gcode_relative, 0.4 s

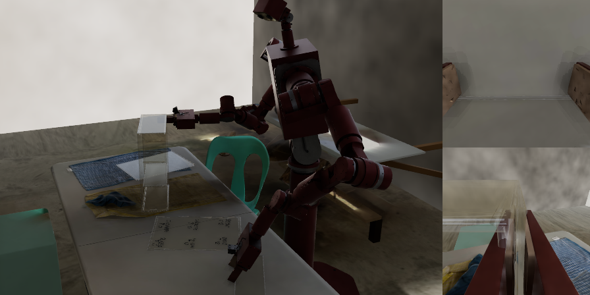R 581 -148 303, 100 10 -1, 10 -100 0, 3. L 280 522 16, 47 -2 -88, -3 -100 1, 73. Base. Head 22 60. Camera 294 1954 951, 2 -94 -34, -100 -2 0

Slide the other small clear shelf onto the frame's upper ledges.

T1 G91 G1 X0.0 Y0.0 Z0.0 A0.0 B0.0 C0.0 S0.0
T2 G91 G1 X-22.6 Y3.8 Z-0.3 A0.4 B-0.1 C4.6 S73.9
